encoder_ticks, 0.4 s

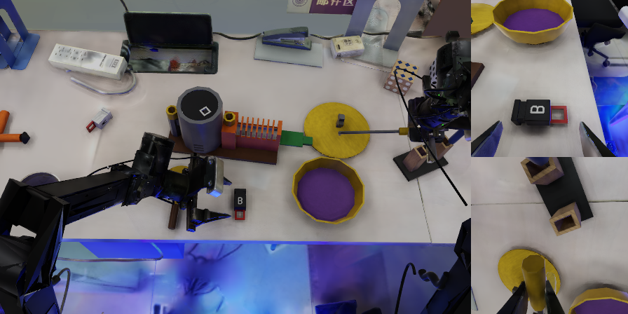R joints -8 111 101 -65 0 84, 427 -372 134, 25 -3 -97, -97 6 -25, 15. L joints -24 110 58 -3 52 52, 315 14 48, -2 -87 -50, -100 2 0, 75. Camera -11 8 840, 47 -2 -88, -2 -100 1
1957,3312,3199,1313,2045,3009,15,1779,3303,2703,2014,2645,2635,75

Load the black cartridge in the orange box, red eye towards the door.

1957,3312,3199,1313,2045,3009,0,1756,3342,2692,2100,2632,2600,83
